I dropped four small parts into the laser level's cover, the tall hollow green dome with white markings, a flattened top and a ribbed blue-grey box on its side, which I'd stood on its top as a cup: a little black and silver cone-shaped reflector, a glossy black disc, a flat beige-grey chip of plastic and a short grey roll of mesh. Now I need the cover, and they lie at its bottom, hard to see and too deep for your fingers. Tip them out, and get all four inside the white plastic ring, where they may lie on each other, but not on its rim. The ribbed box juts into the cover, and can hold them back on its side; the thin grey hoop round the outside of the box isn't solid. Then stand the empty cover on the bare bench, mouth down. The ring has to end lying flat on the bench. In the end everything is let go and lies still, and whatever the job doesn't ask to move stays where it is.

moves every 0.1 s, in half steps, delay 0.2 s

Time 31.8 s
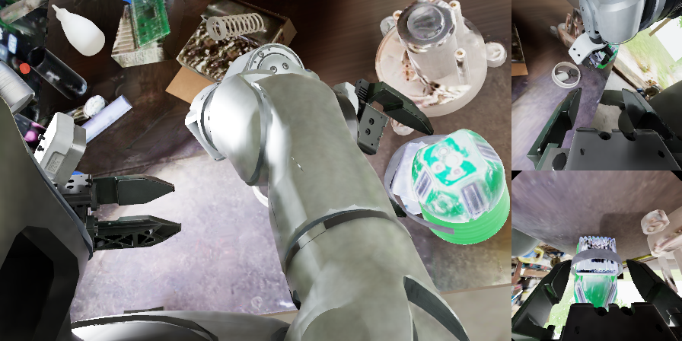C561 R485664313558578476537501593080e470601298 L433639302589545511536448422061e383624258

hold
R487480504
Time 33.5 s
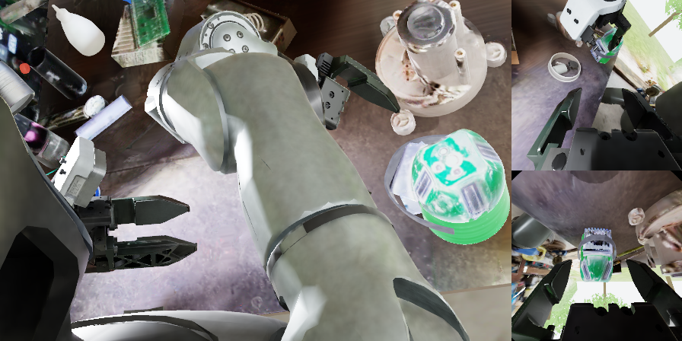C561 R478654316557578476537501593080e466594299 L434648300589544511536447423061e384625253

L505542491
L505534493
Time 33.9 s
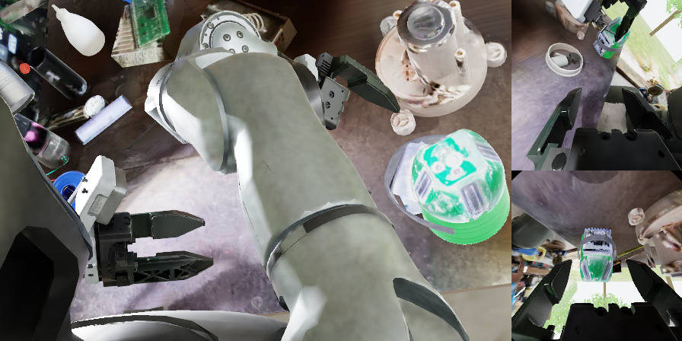C561 R478654316557578476537501593080e466594299 L434656299589544511536448423061e386627250

L503520494
L505516495
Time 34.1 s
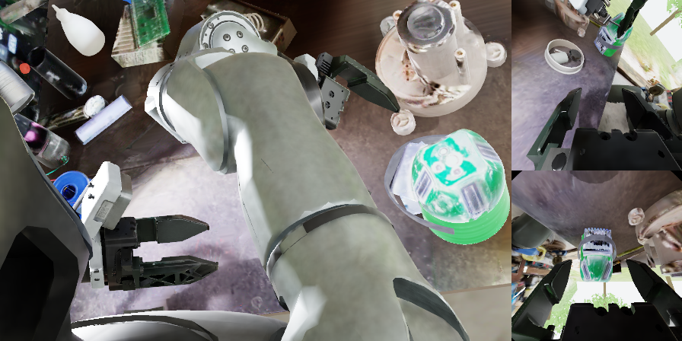C561 R478654316557578476537501593080e466594299 L435658298589545512536448423061e386627250

L505514495
L503512494
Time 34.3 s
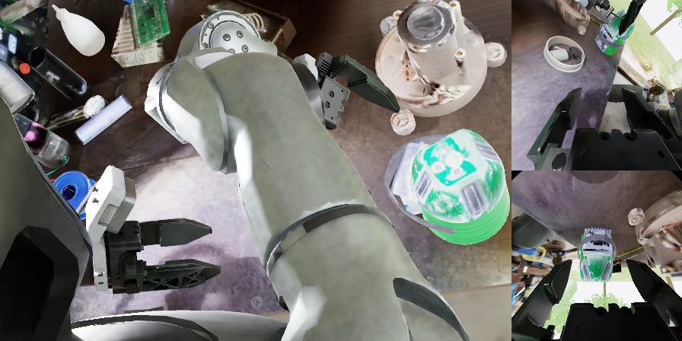C561 R478654316557578476537501593080e466594299 L435660298589545512536448422061e387627249

L503512494
L503512494
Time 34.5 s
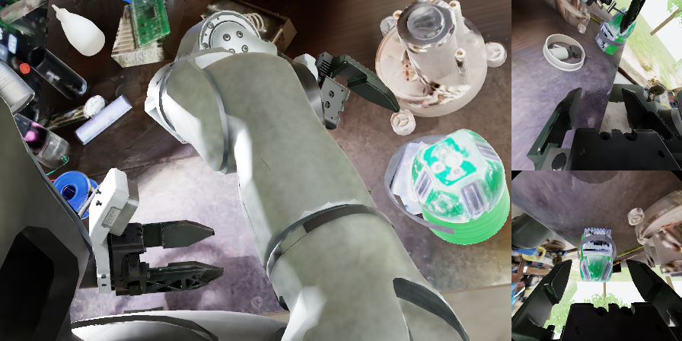C561 R478654316557578476537501593080e466594299 L435661298589545512536448422061e387628249

L505508495
L505506497
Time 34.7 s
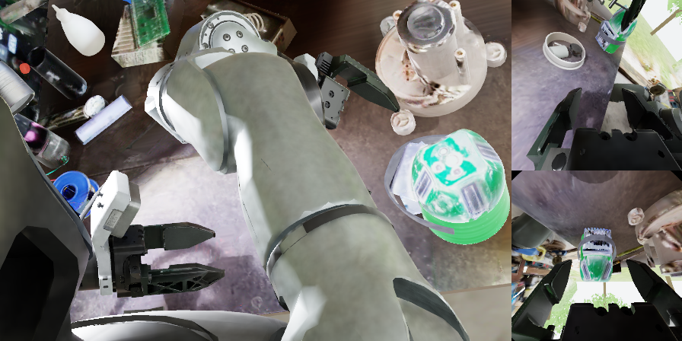C561 R478654316557578476537501593080e466594299 L435662297589545512536448422061e387628249

L505502497
L503502496
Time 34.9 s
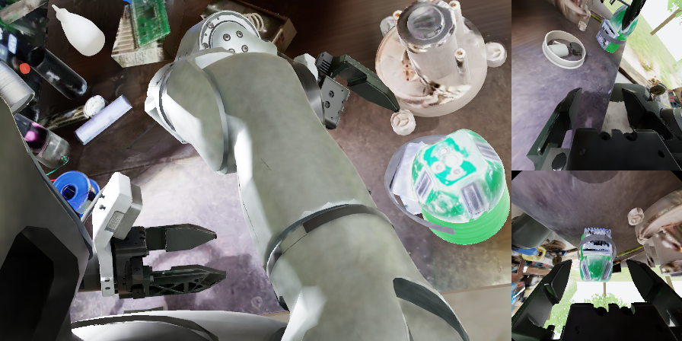C561 R478654316557578476537501593080e466594299 L435662297589545512536448422061e387628249

hold
hold
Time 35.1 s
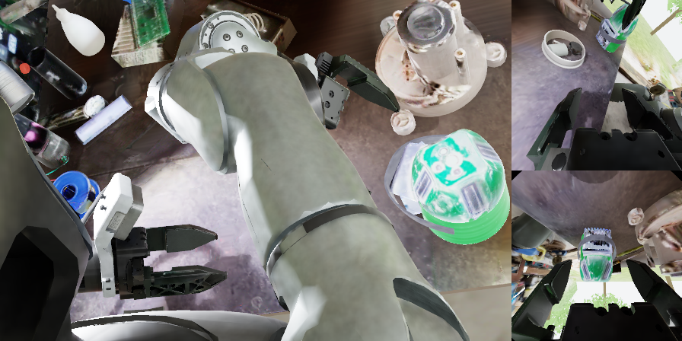C561 R478654316557578476537501593080e466594299 L435662297589545512536448422061e388628249

hold
hold
hold
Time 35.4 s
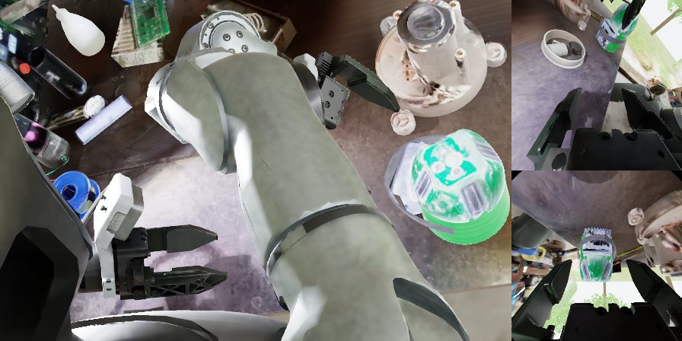C561 R478654316557578476537501593080e466594299 L435662297589545511536448422061e388628249

hold
hold
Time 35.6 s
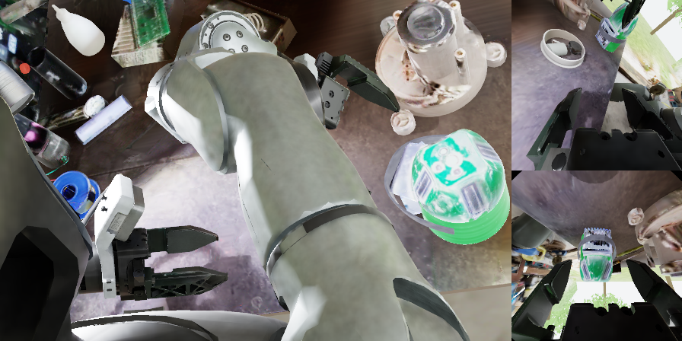C561 R478654316557578476537501593080e466594299 L435663297589545511536448422061e388628249

hold
hold
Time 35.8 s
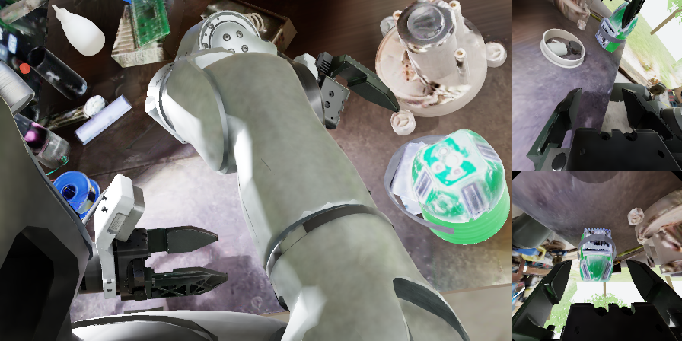C561 R478654316557578476537501593080e466594299 L435663297589545511536448422061e388628249

hold
hold
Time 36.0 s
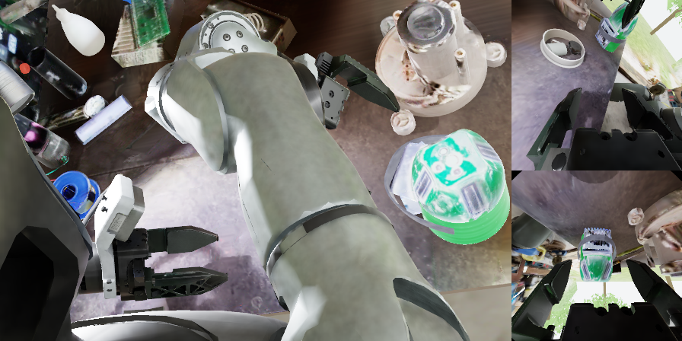C561 R478654316557578476537501593080e466594299 L435663297589545511536448422061e388628249

hold
hold
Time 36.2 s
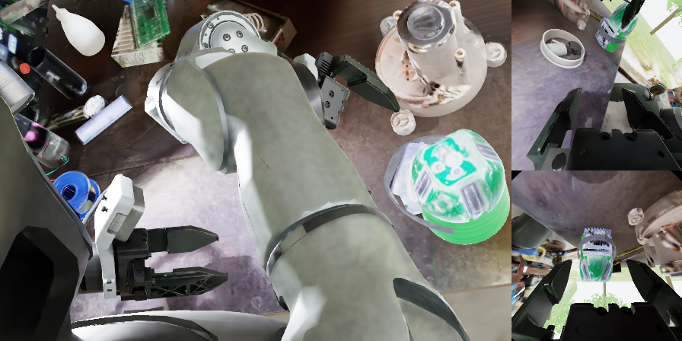C561 R478654316557578476537501593080e466594299 L435662297589545511536448422061e388628249

done
